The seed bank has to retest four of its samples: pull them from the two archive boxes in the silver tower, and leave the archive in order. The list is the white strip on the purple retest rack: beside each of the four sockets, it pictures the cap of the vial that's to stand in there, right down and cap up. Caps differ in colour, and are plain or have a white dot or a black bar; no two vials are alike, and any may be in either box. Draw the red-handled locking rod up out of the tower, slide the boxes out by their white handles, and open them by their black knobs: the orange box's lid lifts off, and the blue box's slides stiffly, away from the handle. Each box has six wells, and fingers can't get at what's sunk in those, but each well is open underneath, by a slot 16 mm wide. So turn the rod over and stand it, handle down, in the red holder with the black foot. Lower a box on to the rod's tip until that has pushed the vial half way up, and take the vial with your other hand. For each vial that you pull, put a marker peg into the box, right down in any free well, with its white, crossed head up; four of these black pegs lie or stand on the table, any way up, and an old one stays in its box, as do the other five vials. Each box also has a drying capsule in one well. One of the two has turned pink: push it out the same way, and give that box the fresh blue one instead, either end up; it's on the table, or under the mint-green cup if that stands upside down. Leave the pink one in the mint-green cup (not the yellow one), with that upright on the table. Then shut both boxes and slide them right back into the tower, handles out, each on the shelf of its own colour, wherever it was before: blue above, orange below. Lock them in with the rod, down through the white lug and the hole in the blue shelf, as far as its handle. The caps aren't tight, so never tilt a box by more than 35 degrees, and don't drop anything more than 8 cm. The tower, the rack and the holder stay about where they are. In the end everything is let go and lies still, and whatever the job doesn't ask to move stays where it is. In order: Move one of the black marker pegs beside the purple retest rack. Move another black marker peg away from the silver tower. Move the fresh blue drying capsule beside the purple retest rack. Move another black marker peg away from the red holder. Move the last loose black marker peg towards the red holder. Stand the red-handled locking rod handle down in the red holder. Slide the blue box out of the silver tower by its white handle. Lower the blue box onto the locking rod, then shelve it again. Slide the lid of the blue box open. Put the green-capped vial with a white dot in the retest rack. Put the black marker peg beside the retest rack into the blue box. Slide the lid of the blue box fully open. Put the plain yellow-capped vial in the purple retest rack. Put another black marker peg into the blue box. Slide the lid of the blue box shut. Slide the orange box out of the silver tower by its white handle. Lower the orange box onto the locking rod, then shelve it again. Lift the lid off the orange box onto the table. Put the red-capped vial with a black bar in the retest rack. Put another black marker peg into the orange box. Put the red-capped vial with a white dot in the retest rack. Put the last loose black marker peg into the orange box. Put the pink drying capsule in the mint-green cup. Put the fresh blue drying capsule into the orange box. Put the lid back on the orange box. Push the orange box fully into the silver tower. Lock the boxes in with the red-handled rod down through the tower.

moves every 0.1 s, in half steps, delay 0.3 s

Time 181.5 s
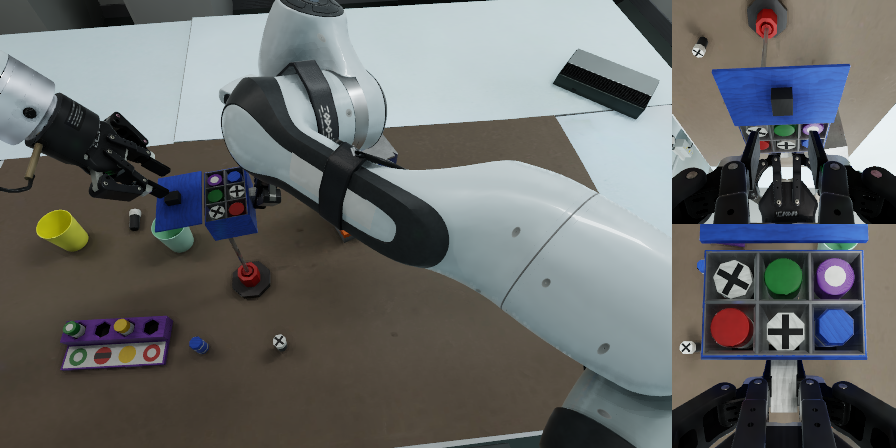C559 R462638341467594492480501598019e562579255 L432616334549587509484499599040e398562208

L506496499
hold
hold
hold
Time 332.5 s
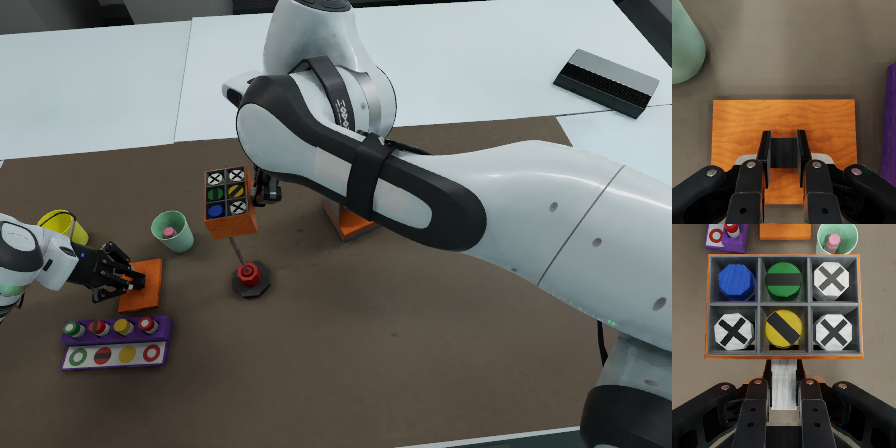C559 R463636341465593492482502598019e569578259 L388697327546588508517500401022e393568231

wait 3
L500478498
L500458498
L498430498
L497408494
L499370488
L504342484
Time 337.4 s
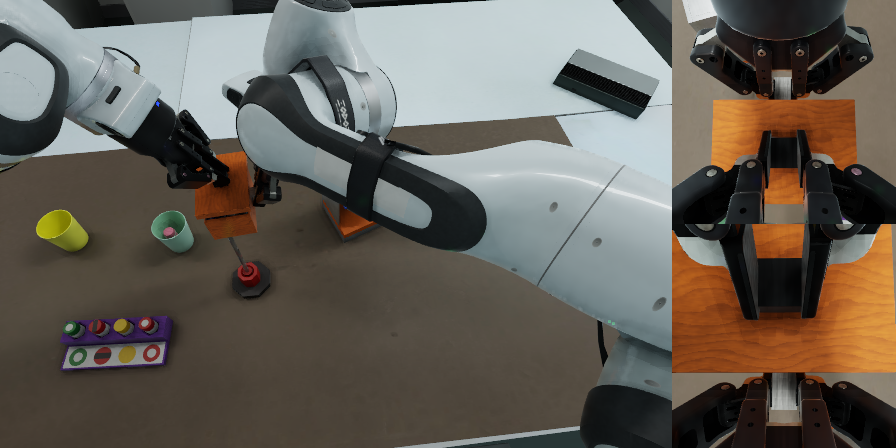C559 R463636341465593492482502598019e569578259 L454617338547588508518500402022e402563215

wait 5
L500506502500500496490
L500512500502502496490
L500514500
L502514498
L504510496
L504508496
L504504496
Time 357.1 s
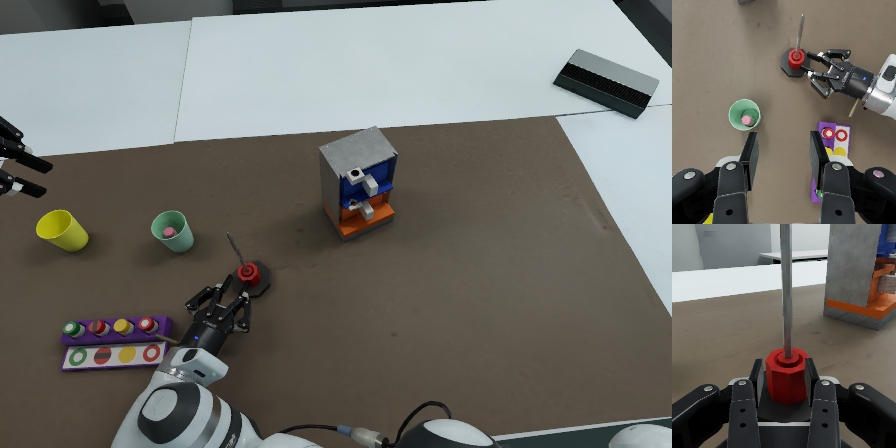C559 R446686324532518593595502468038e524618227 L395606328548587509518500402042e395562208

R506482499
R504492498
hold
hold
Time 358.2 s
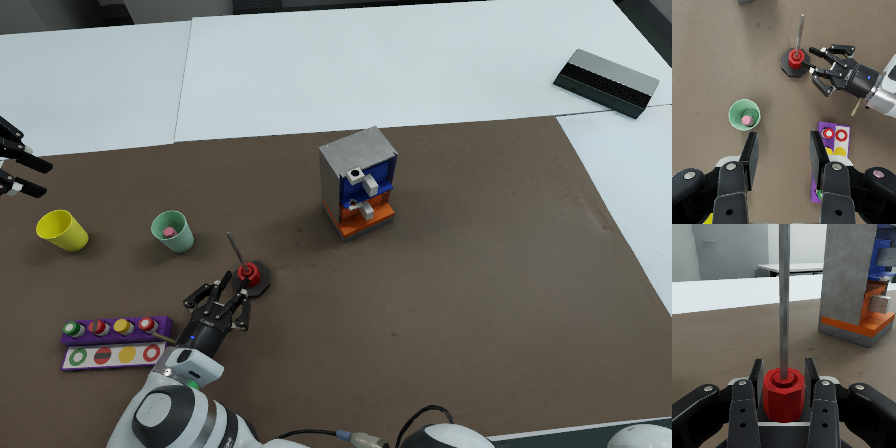C559 R447681324533513593594499466038e525617226 L395606328548587509517500402042e395562208

hold
hold
hold
hold
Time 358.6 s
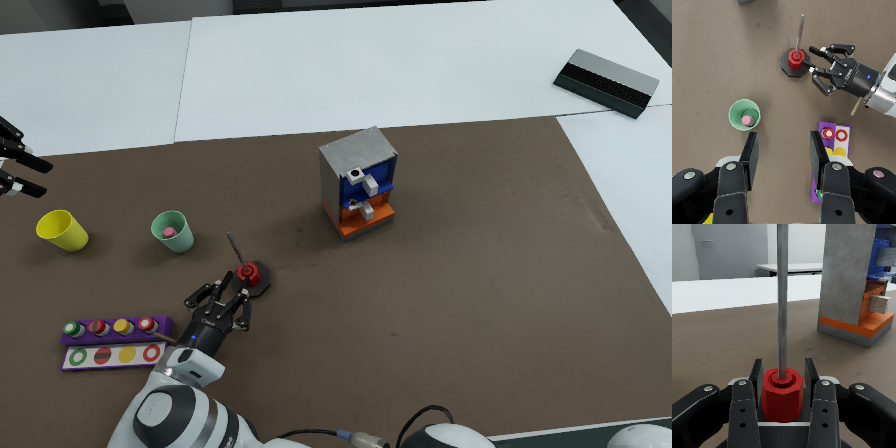C559 R447681324534513593594499466038e525617226 L395606328548587509518500402042e395562208

R498504500
R496504500
R501508510
R504510521
R508514533
R513518546
R512518550
R513516548502500504500
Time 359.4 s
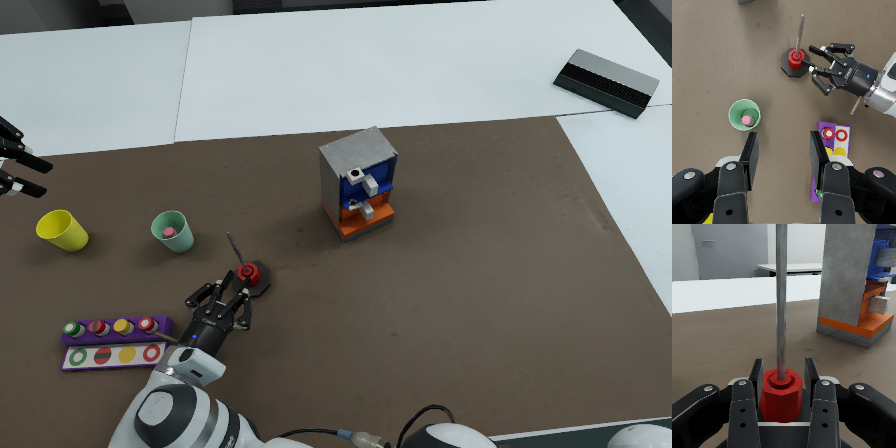C559 R448682325533513593594499466038e525616226 L395606328548587509518500402042e395562208

R506512533
R502508520
R497506510
R495506507
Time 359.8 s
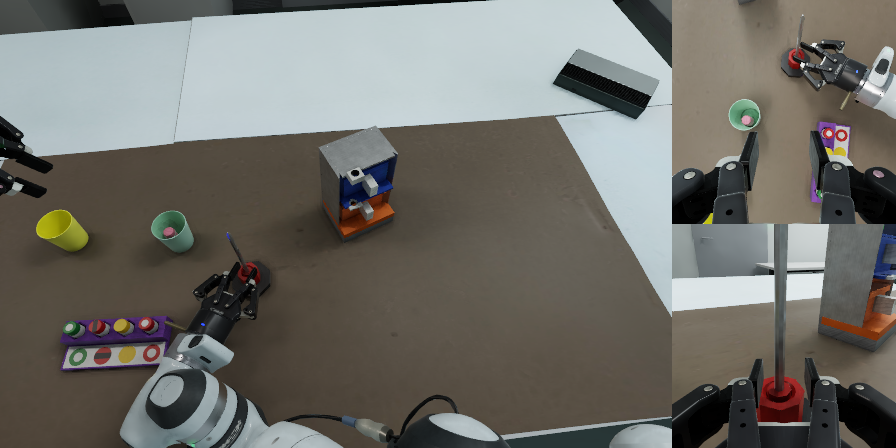C559 R450683331534514593594498466038e525616229 L395606328548587509518500402042e395562208

R495506506
R495504506
R495504506
R497504506
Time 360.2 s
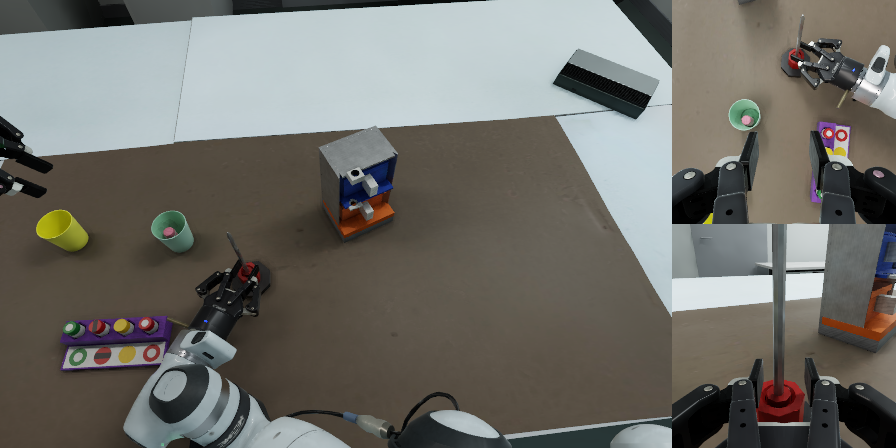C559 R450684332534514593594499466038e525616229 L395606328548587509518500402042e395562208

R497504506502500502462
R498504504500500500462
R498504504500500500463
R498502502500500500479
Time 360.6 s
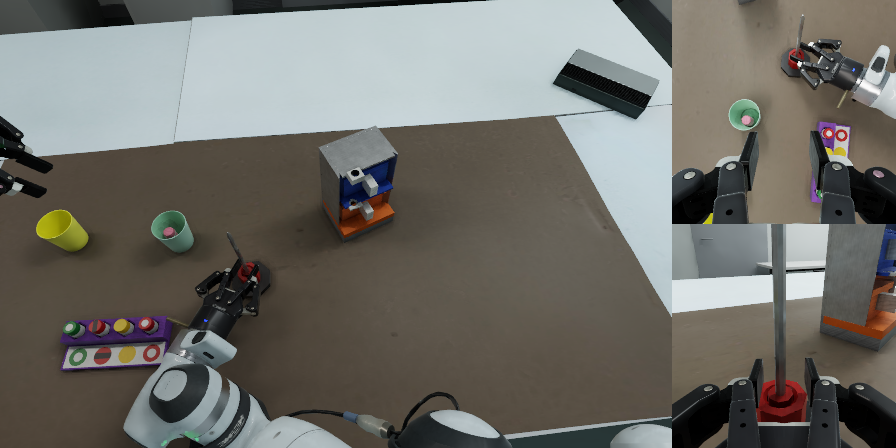C559 R450684332533514593594500466037e525616229 L395606328548587509518500402042e395562208

R498502502500500500491
R498502500500500500491
R498502500500500500491
hold
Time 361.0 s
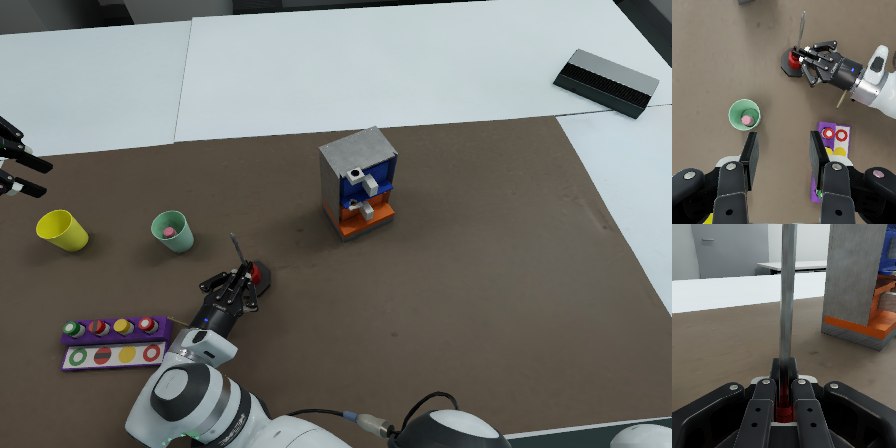C559 R450684333533514593594500467009e525616229 L395606328548587509518500402042e395562208

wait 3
R500480500
R502458498
R504432496
R507406493
R519386496497500488491
R530378497493500473491
R554380506486498442491
R575386515481498417491
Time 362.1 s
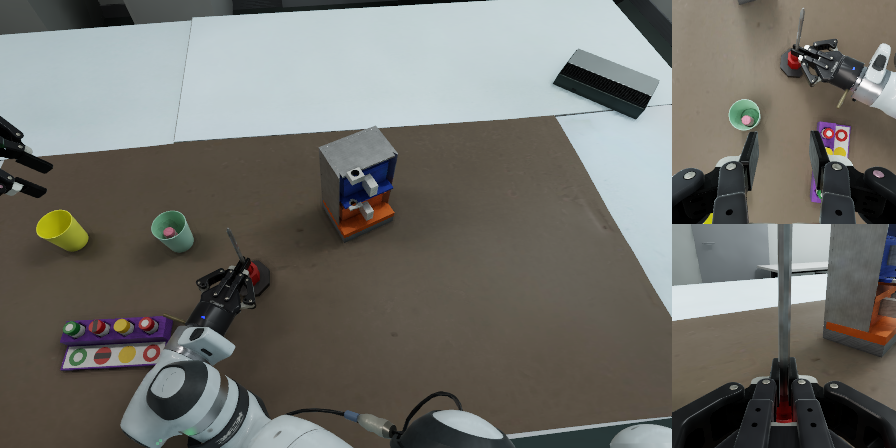C559 R449677333532513594594501467009e526614229 L395606328548587509518500402042e395562208

R590392520477496399491
R596396521476496393491
R598398521474496388491
R601400517472498388491
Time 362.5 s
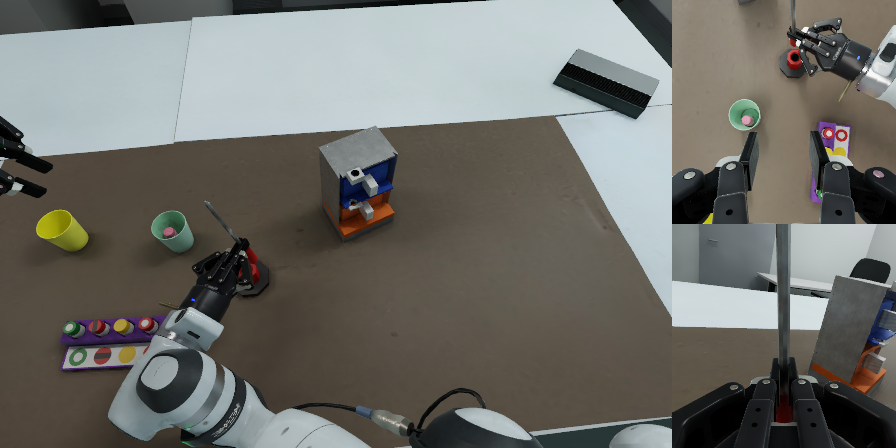C559 R453661338534507594590469470009e529606229 L395606328548587509518500402042e395562208

R601400515473498386491
R601402515472498388491
R601402515470498388491
R601406515466500389491
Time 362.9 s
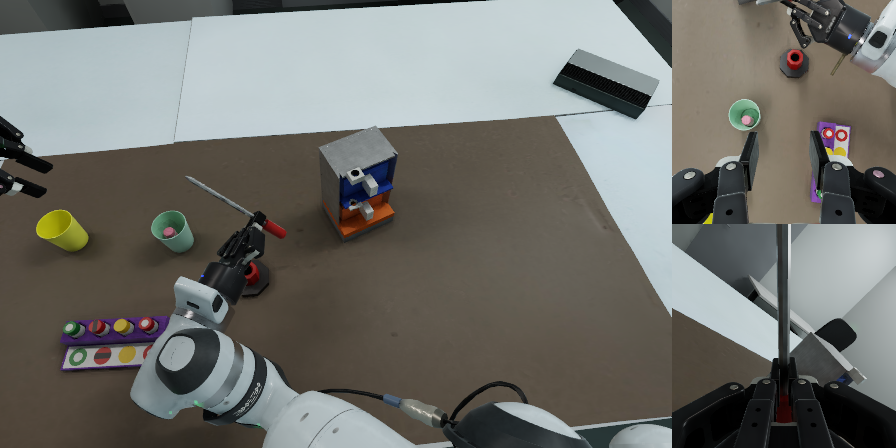C559 R463648345534497594559423477009e535597230 L395606328548587509518500402042e395562208

R599408515462504391491
R597412515458508393491
R595414517454514394491
R592418519451518396491
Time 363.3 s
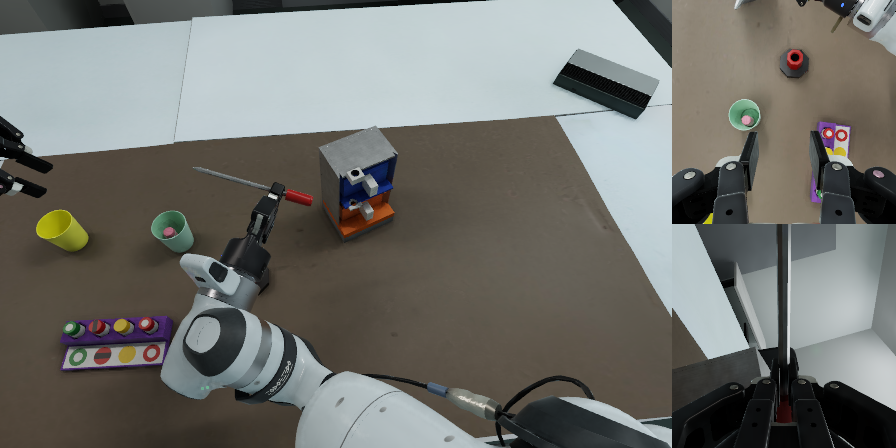C559 R474633350532490594507401487009e543587230 L395606328548587509518500402042e395562208

R590418520451520398491e583440515
R588418522451522398491e577448517
R592418523453524398491
R592416523453524398491
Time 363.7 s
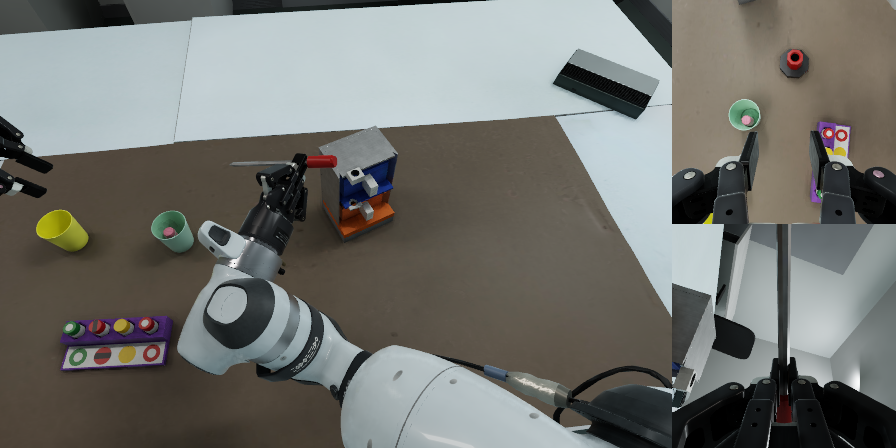C559 R485620356537491593455411509009e552579232 L395606328548587509518500402042e395562208

R590414520453524398491
R588412520453524396491
R581430517458522407491
R573450514463520419491
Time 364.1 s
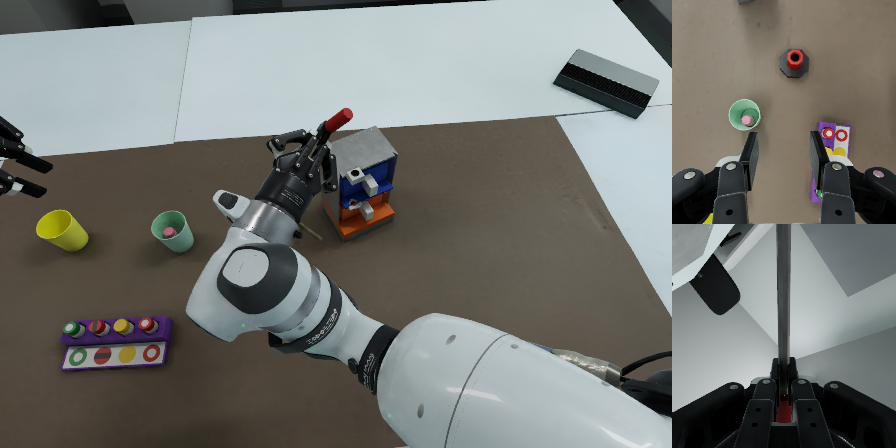C559 R496607362544490589420449533009e558575234 L395606328548587509518500402042e395562208

R554492504474514447491
R539526494484508468491
R528532487490504483491
R520522486493502489491
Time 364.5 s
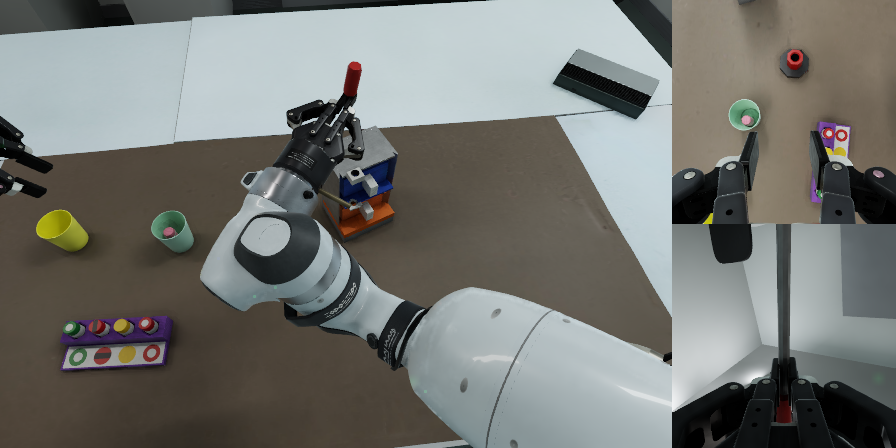C559 R505598367548486587412491547009e561573236 L395606328548587509518500402042e395562208

R516508486495502491491
R512500487497502494491
R512498487497502494491
R512498487497502494491
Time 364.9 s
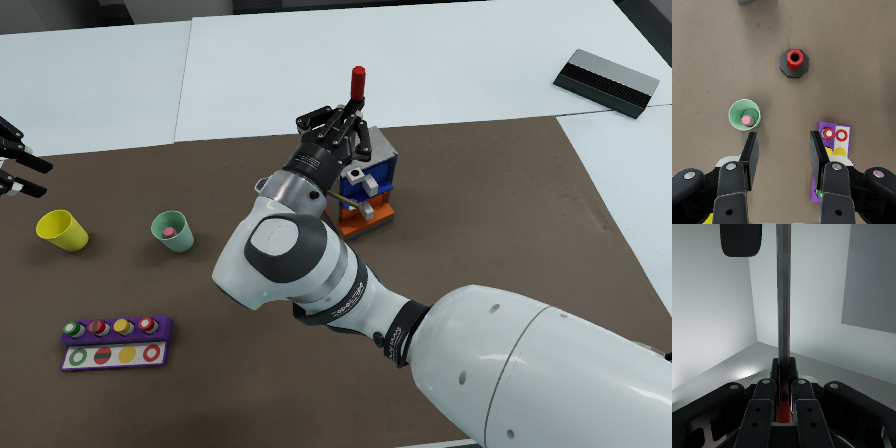C559 R506602367548486586413497548009e562573236 L395606328548587509518500402042e395562208

R512500487497502494491
R511500489
R509498491
R509496495
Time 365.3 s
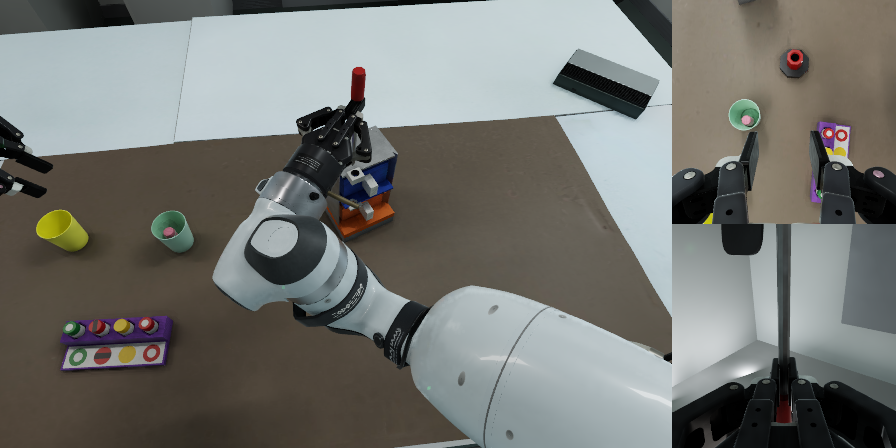C559 R507602366549485586413499549009e562573236 L395606328548587509518500402042e395562208

R506496497
R504498498
hold
hold
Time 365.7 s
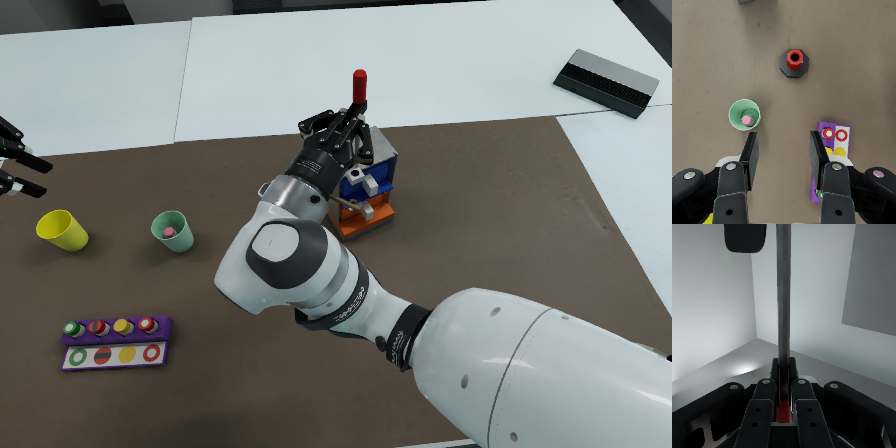C559 R508602365549485586413500550009e563572236 L395606328548587509518500402042e395562208

R496502502
R496502502
R496502502
R496502502
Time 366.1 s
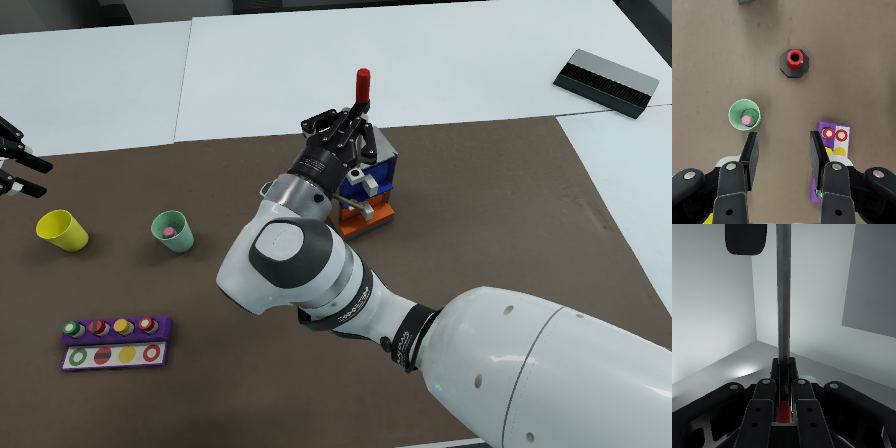C559 R508602365549486586413500549009e564572236 L395606328548587509518500402042e395562208

R498502504
R498500504
R498500504
R498500504
R498500504
R498500504
R498500504
R495502506500500502491
R493504507498500504491
R493506505
R495508506
R497506506
R497506506
R499506506
R499506506
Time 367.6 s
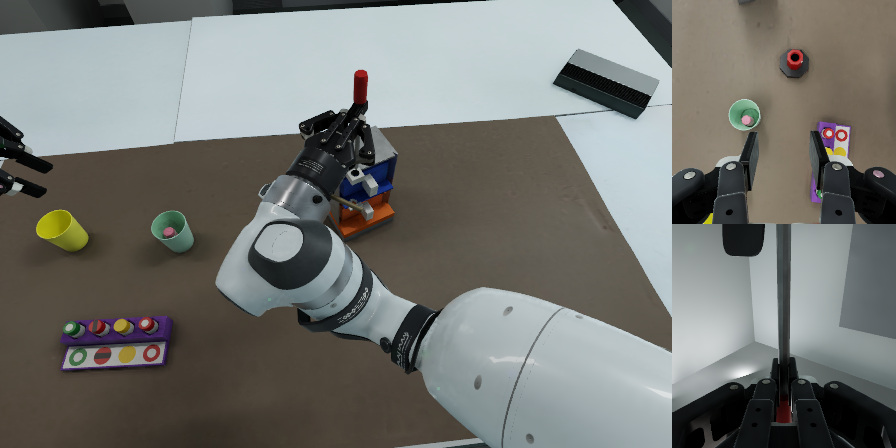C559 R507603365548487587412501548009e564572236 L395606328548587509518500402042e395562208

R500506504
R500506504
R500506504
R500506504
R500504504
R500504502
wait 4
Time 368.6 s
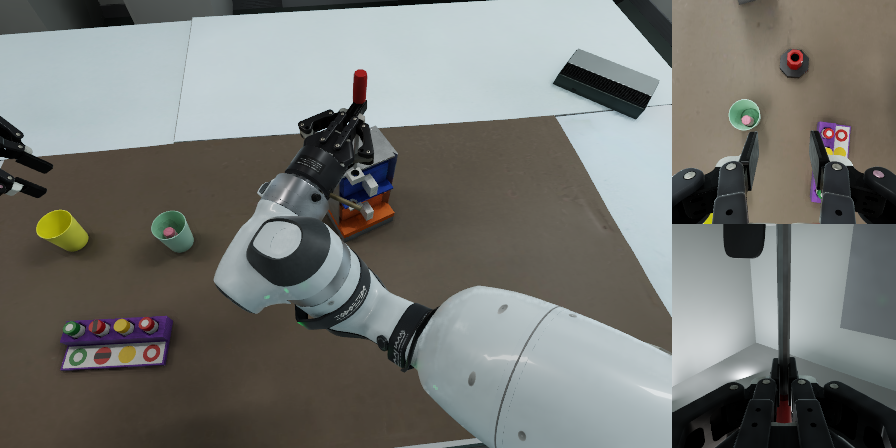C559 R507603366549488586413500549009e563572236 L395606328548587509518500402042e395562208

hold
R502504498
R502510498
R502514498
R502518498
R502520498
R502520498
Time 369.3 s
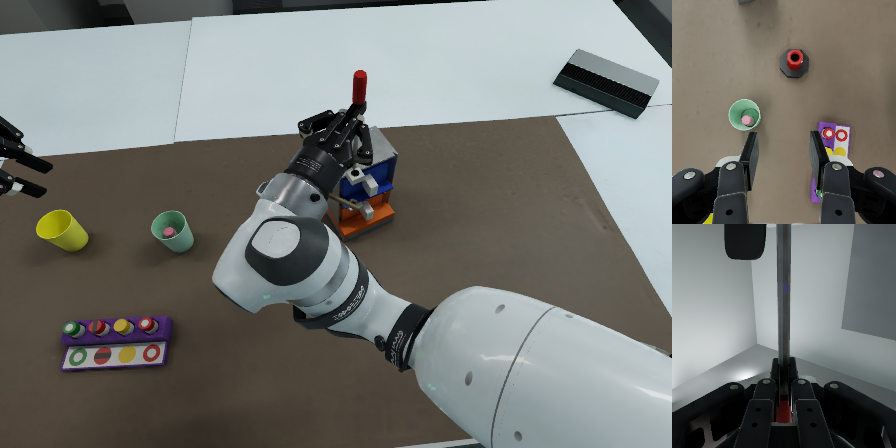C559 R507604366549488586413499549009e562573236 L395606328548587509518500402042e395562208

R502522498
R502524498
R502524498
R502526496
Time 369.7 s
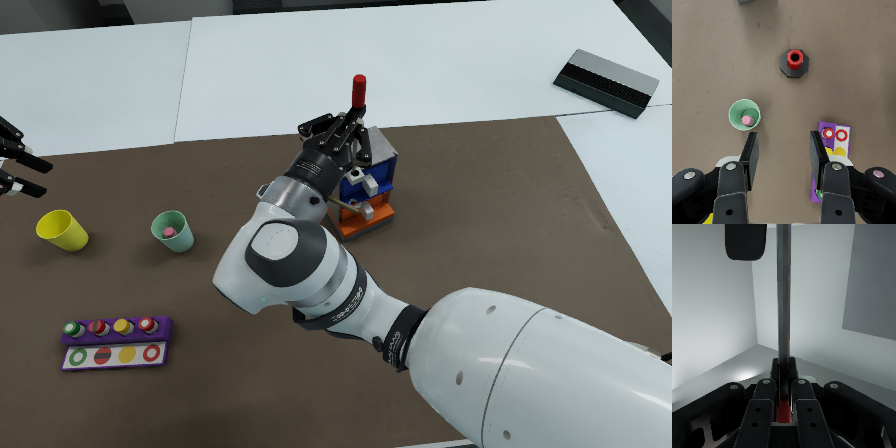C559 R507606366549488586413499550009e561573236 L395606328548587509518500402042e395562208

R502532496
R502538496
R502544496
R502538496
R502532496
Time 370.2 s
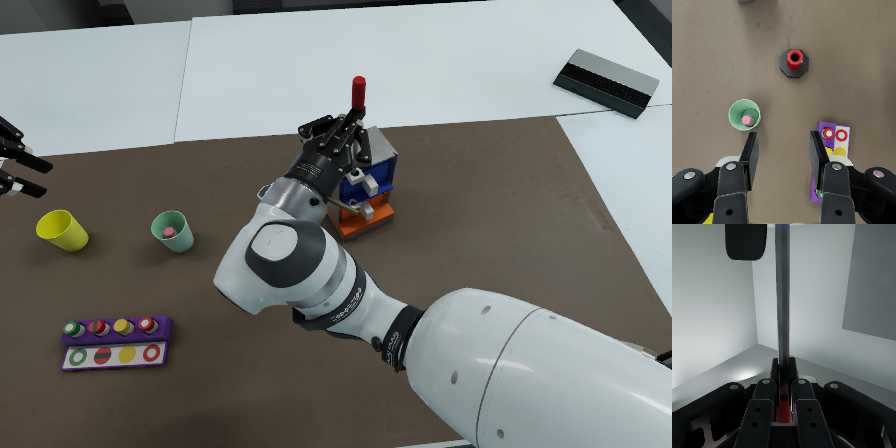C559 R507607366550488586413499550009e560574236 L395606328548587509518500402042e395562208

R502528496
R502526496
R502528496
R502526496
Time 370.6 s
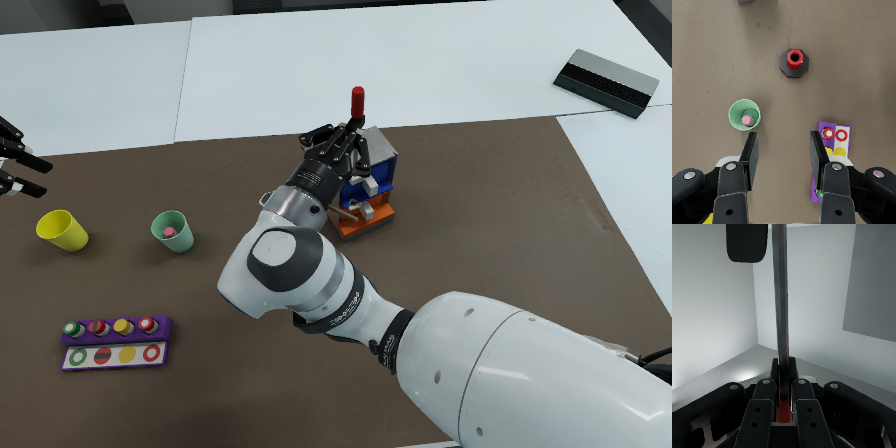C559 R507612366550487586413500550009e559575236 L395606328548587509518500402042e395562208

R502528496
R502528496
R502528496
R503528494
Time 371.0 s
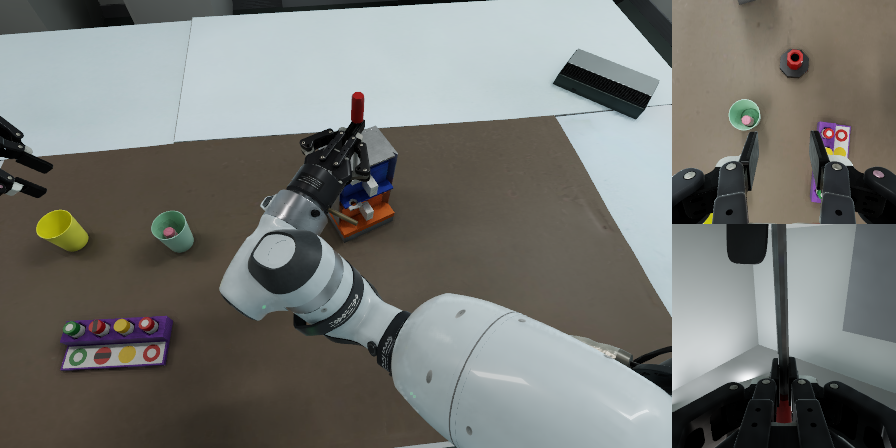C559 R507614366550488586413499550009e558576236 L395606328548587509518500402042e395562208

R503528494
R503528494
R503528494
R503528494
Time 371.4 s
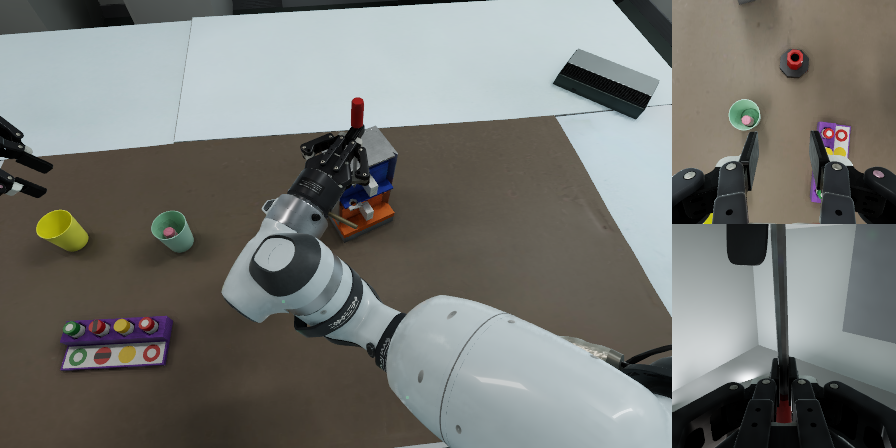C559 R507617366550487586413499550009e557576237 L395606328548587509518500402042e395562208

R503528494
R503526494
R503526494
R503526494
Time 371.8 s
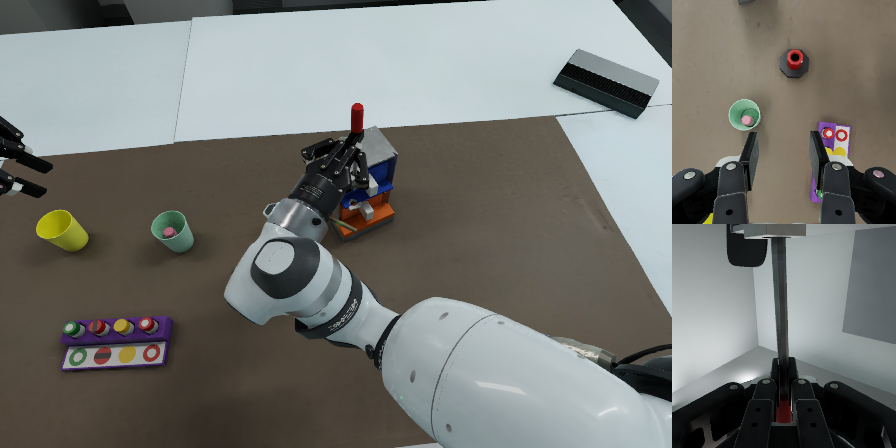C559 R507620366550487586413499550009e556577237 L395606328548587509518500402042e395562208

R503528494
R503528494
R503528494
R503526494
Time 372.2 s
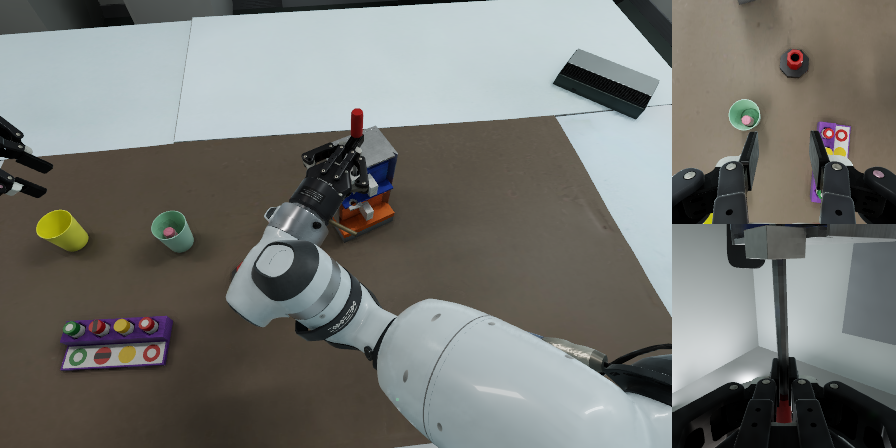C559 R507623366550488586413499550009e555578237 L395606328548587509518500402042e395562208

R503526494
R503528494
R503528494
R503526494
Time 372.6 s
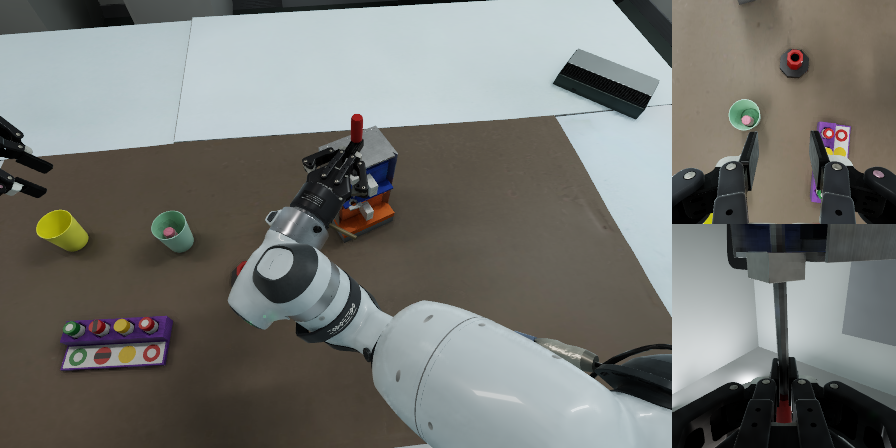C559 R507626366550488586413499550009e553579237 L395606328548587509518500402042e395562208

R503526494
R503526494
R503526494
R503528494
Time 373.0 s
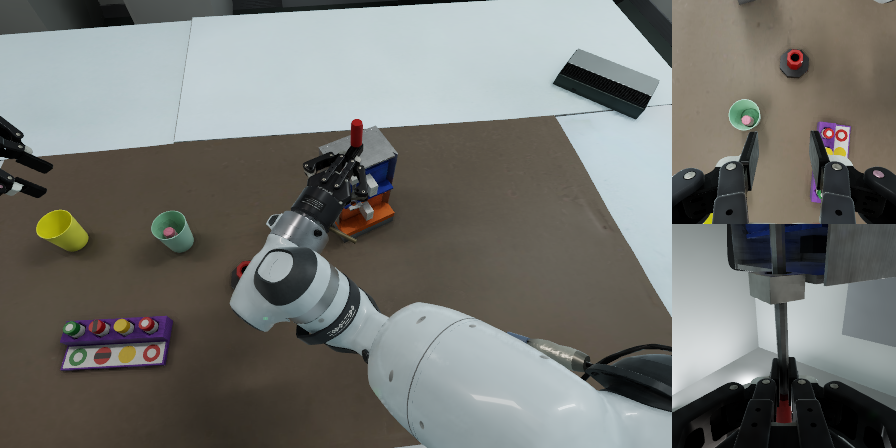C559 R507628366550488586413499550009e552580237 L395606328548587509518500402042e395562208

R503526494
R503526494
R503526494
R503526494
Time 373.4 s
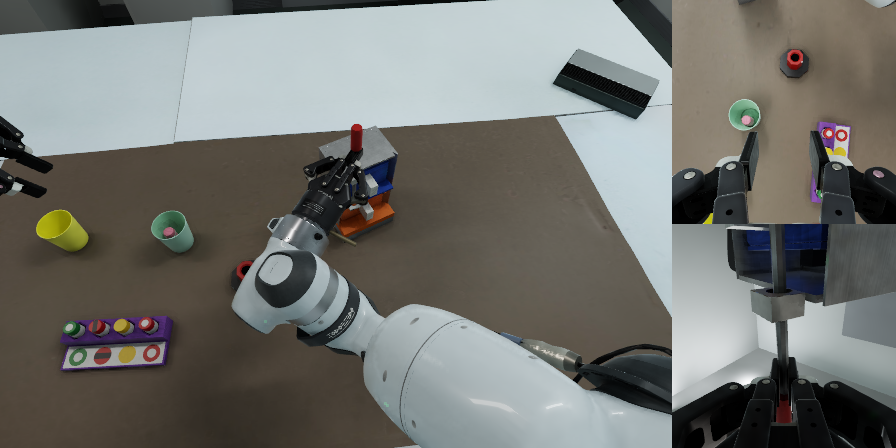C559 R507631366550488586413499550009e551581237 L395606328548587509518500402042e395562208

R502530496
R502530496
R500532496
R500536496
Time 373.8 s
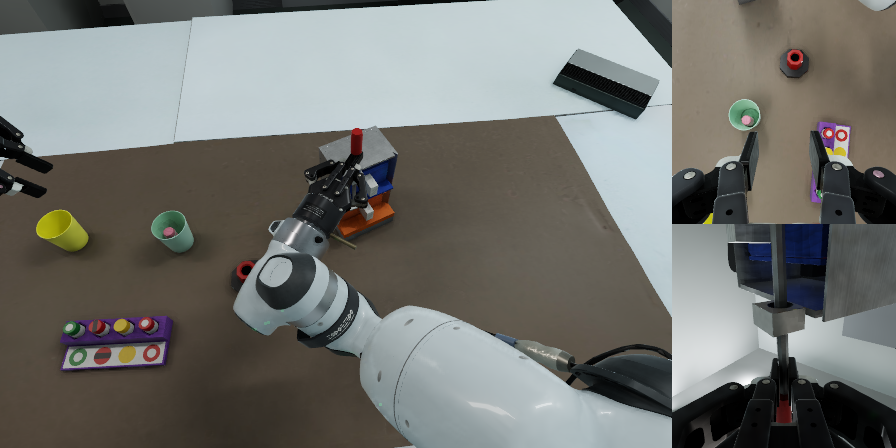C559 R508633365550487586413499550009e550581237 L395606328548587509518500402042e395562208

R500540496
R500542496
R500534498
R500522498
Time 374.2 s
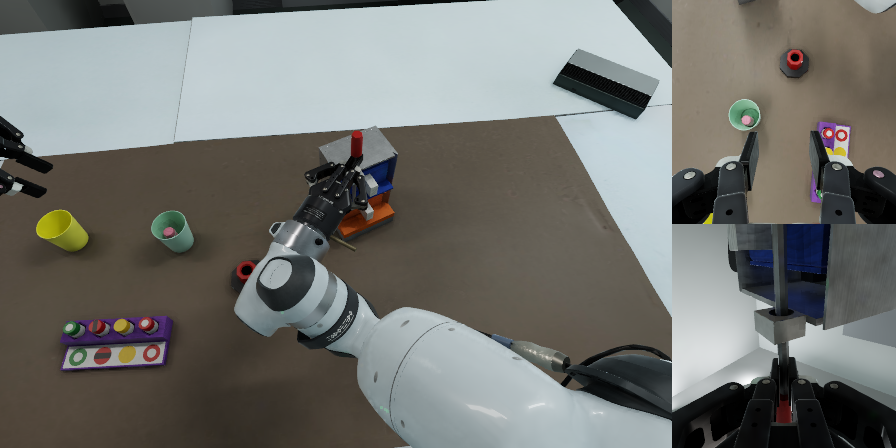C559 R508635365550487586413499550009e550582238 L395606328548587509518500402042e395562208

R500512498
R500506498
R500506498
R500506498
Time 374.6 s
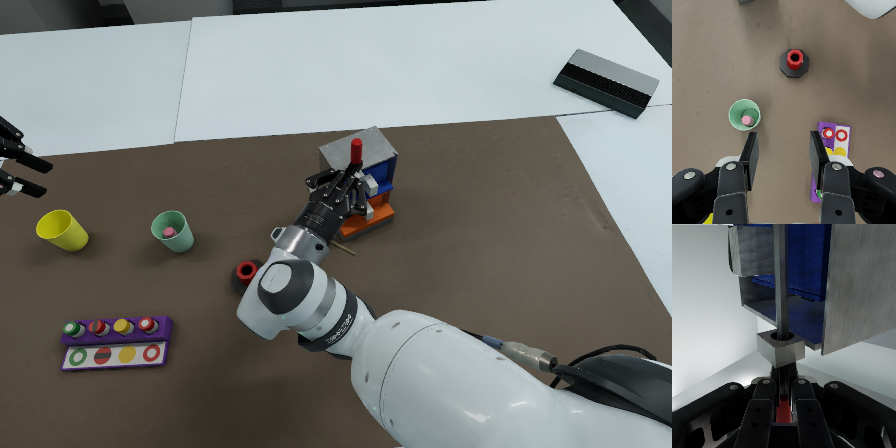C559 R508639365550487586413499550009e548583238 L395606328548587509518500402042e395562208

R500504498
hold
hold
hold
R500498498500498498526
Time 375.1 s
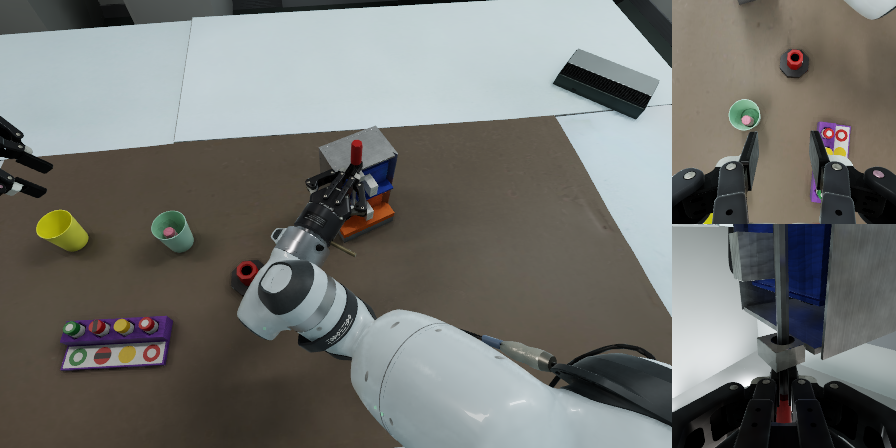C559 R508639365550488586413499550009e548583238 L395606328548587509518500402042e395562208

R500496498500498498526
R500496498500498498525
R502492498502498498514
R504490498
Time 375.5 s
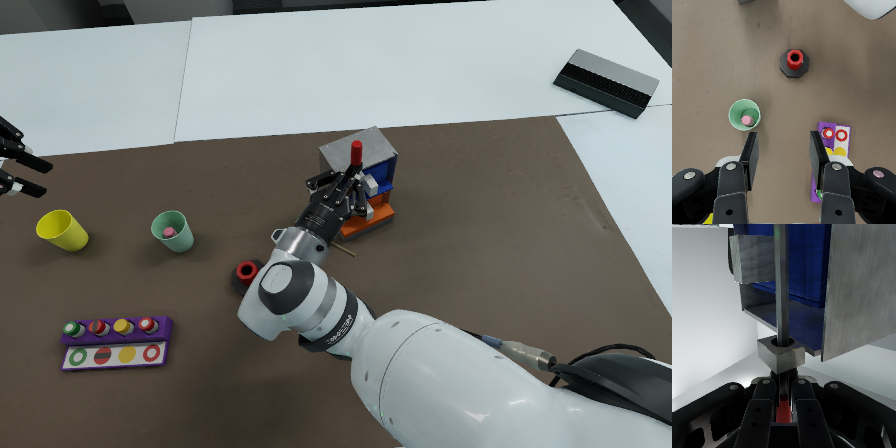C559 R507640365549488586413499549020e548583238 L395606328548587509518500402042e395562208

R504490498
R506492497
R504492496
R494488481
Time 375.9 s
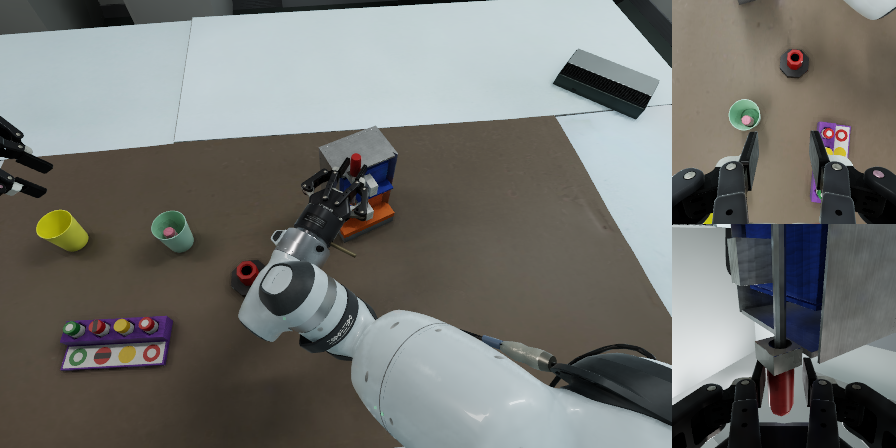C559 R507640365548488587413500549034e548583238 L395606328548587509518500402042e395562208

R484484466
R472476446
R464470431
R462456423
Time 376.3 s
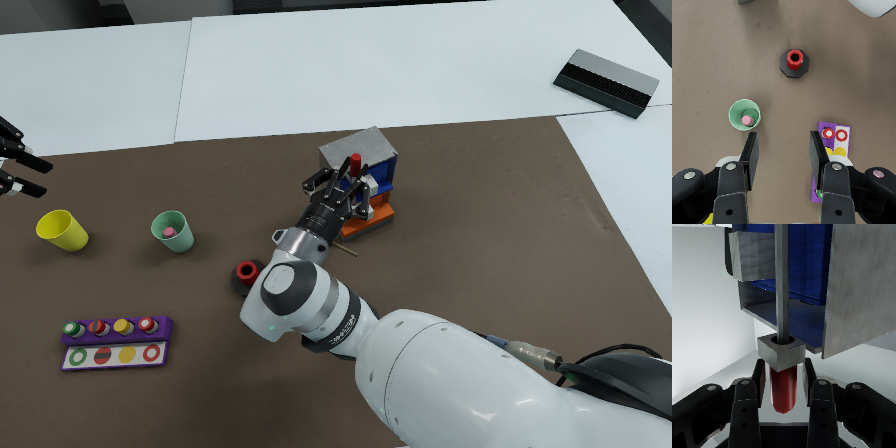C559 R507639364548488587412499548034e549582237 L395606328548587509518500402042e395562208

R465446422496504498500
R474446431494506497500
R482452442492508497500
R494474463492508499500
